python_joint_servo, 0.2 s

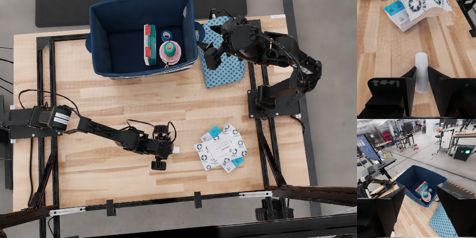R joints -10 75 119 -74 24 25, 121 -196 491, 55 70 -46, 71 -68 -18, 66. L joints -20 126 85 -13 -7 -10, -165 -51 37, -8 -58 -81, -99 14 0, 19. Camera -298 -73 1479, 18 -2 -98, -9 -100 0
right.servo_j([-0.171, 1.309, 2.076, -1.294, 0.424, 0.444])
right.gripper.move(0.066)
left.servo_j([-0.357, 2.205, 1.480, -0.220, -0.118, -0.169])
left.gripper.move(0.019)

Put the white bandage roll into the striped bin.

left.servo_j([-0.357, 2.197, 1.480, -0.229, -0.119, -0.171])
left.gripper.move(0.000)
